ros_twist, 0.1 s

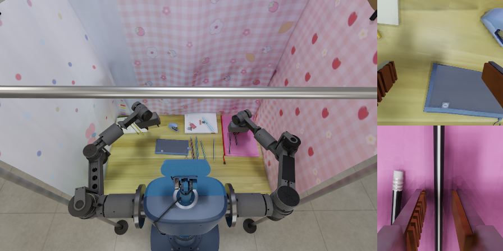R 561 -362 22, 17 0 -98, 0 -100 0, 19. L 539 214 129, 21 -13 -97, 18 -97 17, 68. Camera -172 3 1196, 56 -2 -83, -1 -100 2

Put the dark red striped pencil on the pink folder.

right_twist: {linear: {x: 0.000, y: 0.000, z: 0.000}, angular: {x: 0.00, y: 0.00, z: 0.00}}
right_gripper: {position: 0.019}
left_twist: {linear: {x: 0.000, y: 0.000, z: 0.000}, angular: {x: 0.00, y: 0.00, z: 0.00}}
left_gripper: {position: 0.068}
